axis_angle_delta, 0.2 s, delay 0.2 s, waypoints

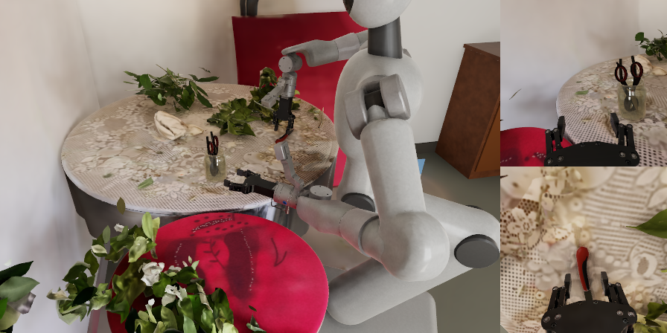R 339 -313 55, 5 16 -99, 96 -28 0, 46. L 350 167 116, 99 -14 2, -13 -98 -12, 70. Camera -2 1017 732, 29 -80 -53, -94 -34 0

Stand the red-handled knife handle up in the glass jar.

right position: -0.2 -0.1 -1.7; rotation: 0.75 -0.05 -0.66 0.2; gripper: 4.6
left position: 0.0 0.0 -0.1; rotation: 0.99 0.07 -0.12 0.2; gripper: 7.1
